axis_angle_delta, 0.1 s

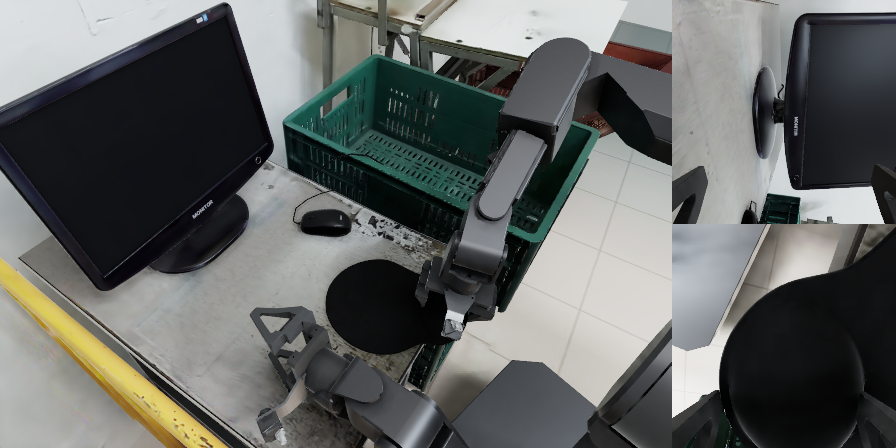R 279 102 16, 6 2 -100, 86 51 6, 78. L 386 390 113, 96 24 -17, 16 4 99, 99. Camera 101 502 677, 51 -43 -75, -64 -77 0

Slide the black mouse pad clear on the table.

right position: -1.4 0.8 -0.1; rotation: -0.04 0.07 1.00 4.8; gripper: 7.4
left position: 0.0 0.0 0.0; gripper: 10.0
